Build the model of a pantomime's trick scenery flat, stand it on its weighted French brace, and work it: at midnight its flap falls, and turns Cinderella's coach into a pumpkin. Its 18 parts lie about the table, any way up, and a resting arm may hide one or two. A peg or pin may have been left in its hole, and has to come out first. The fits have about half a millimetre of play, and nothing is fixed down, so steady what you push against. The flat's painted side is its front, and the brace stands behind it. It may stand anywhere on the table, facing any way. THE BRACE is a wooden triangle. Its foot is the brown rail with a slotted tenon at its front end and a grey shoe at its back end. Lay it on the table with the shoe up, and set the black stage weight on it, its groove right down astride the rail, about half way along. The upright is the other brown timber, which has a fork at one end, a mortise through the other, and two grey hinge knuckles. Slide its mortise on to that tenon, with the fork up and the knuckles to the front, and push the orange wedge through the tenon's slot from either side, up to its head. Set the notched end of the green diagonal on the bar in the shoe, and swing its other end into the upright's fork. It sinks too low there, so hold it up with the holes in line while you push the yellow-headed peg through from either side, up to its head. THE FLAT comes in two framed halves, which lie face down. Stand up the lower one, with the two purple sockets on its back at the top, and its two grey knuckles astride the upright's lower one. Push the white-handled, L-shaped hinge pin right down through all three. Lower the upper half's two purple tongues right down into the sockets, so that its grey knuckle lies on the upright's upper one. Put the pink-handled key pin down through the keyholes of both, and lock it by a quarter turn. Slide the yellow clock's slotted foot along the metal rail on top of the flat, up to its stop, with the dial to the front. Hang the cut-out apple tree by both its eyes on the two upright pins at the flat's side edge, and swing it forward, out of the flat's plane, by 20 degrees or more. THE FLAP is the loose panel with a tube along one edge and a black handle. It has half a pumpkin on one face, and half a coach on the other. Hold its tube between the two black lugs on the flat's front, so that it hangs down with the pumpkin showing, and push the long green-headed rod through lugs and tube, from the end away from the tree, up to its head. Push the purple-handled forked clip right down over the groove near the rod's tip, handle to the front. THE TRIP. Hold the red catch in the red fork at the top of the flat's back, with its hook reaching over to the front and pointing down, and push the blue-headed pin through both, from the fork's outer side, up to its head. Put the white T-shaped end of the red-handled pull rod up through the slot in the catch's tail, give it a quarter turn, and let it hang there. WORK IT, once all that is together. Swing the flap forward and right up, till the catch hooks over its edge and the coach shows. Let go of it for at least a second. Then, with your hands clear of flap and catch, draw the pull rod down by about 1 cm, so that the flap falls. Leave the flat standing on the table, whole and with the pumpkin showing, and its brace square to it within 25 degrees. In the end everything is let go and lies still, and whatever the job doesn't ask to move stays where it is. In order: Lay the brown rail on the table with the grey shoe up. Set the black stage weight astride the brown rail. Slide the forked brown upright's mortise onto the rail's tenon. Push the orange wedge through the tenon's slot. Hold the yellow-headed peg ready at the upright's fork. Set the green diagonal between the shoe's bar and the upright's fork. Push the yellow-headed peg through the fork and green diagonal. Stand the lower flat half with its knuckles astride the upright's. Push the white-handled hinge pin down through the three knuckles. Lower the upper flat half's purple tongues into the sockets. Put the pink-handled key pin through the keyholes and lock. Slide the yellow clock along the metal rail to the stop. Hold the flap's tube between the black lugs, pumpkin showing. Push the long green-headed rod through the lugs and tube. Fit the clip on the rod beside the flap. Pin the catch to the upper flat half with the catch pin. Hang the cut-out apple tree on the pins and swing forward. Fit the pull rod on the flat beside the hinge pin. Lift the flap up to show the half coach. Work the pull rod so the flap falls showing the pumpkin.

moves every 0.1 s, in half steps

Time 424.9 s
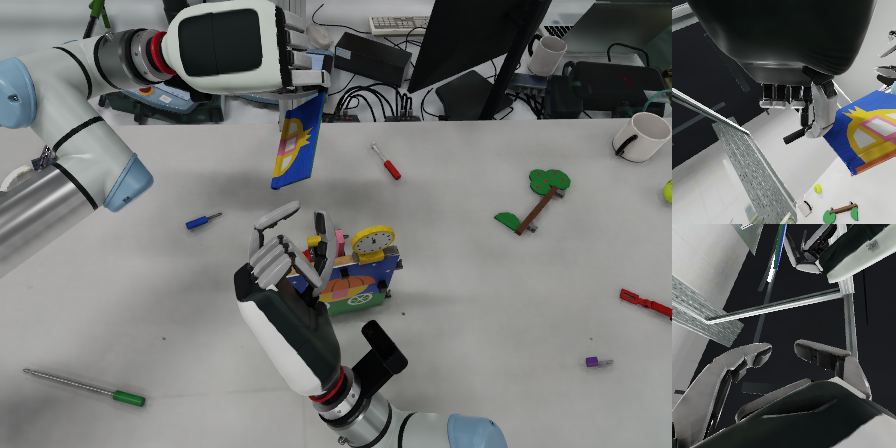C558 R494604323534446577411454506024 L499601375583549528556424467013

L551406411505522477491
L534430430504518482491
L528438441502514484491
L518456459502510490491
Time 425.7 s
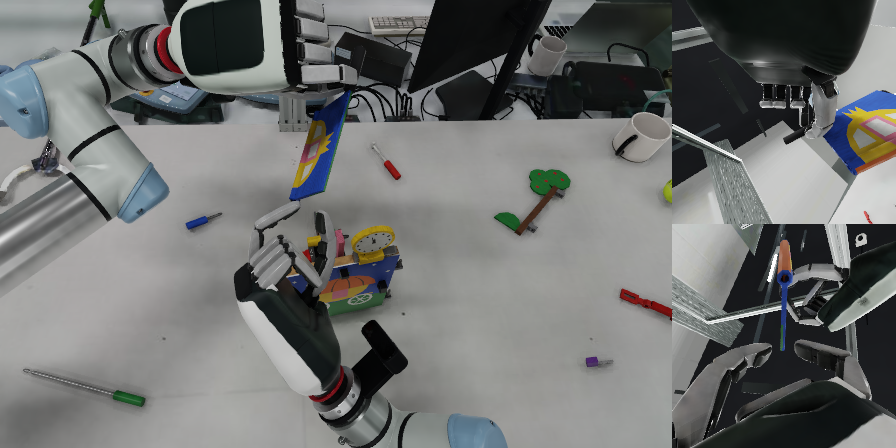C558 R494604323534446577411454506024 L506586359591537517541419459013

L502492498
L502492498
L502492498
L502494500
hold
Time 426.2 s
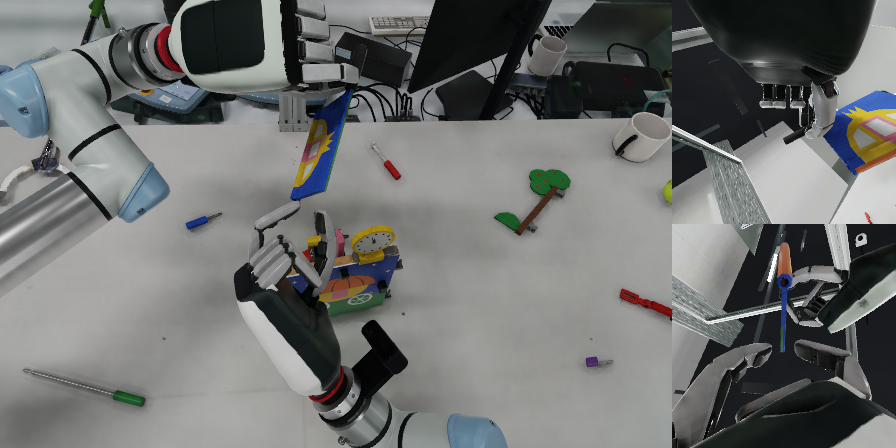C558 R494604323534446577411454506024 L507585359592536517540418458013

hold
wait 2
R506494510498498502500
R512486521
R518478531
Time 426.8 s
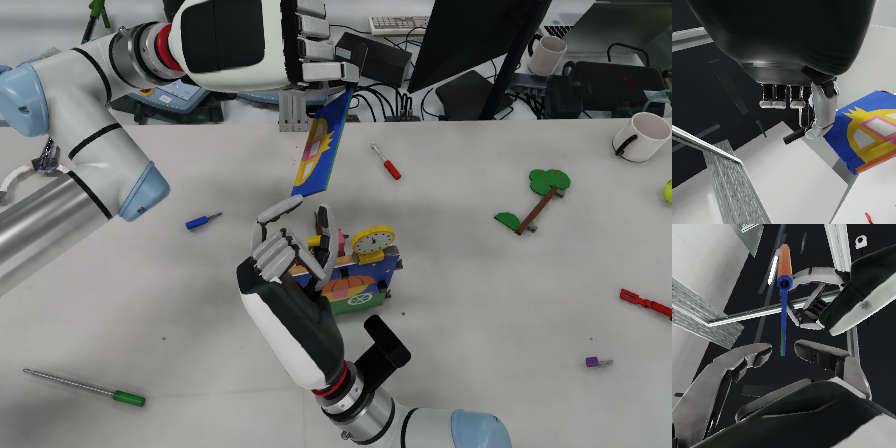C558 R495602325533447578412453506023 L507585359592536517540419458013

R519476533500498500500
R518478531
R514478528
R510486521
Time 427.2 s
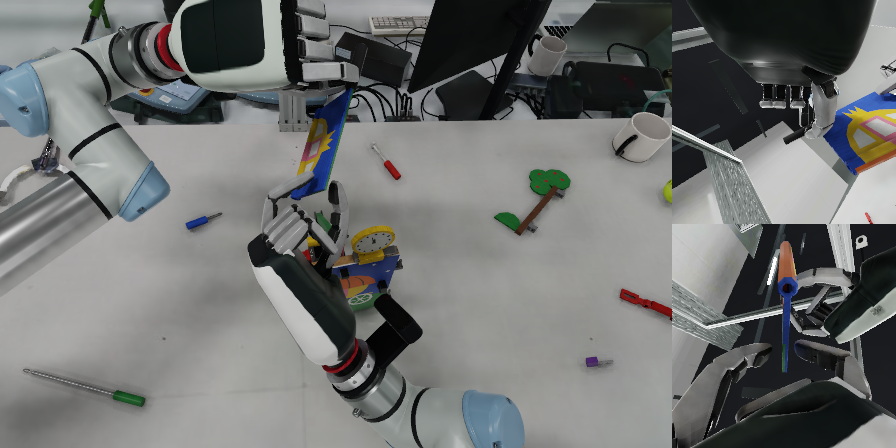C558 R498598331533447578412453505023 L507585359592536517540419458013

R507488514
R503496505
hold
hold
